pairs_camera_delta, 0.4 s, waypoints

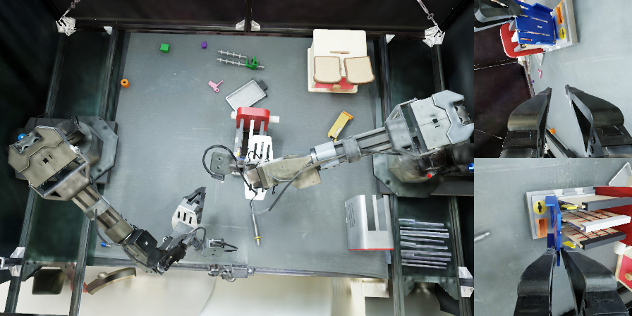R 50 15 942, -7 -9 99, 14 -99 -8, 4. L -89 90 930, 42 -63 66, -18 65 74, 16. Camera 1035, -1 -26 -97

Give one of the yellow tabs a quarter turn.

R: position x=+1 y=-1 z=+6 rotation rx=+0.2 ry=+0.0 rz=-0.1 grip=-4 | L: position x=-1 y=+0 z=+0 rotation rx=+0.1 ry=+0.0 rz=+0.0 grip=+1
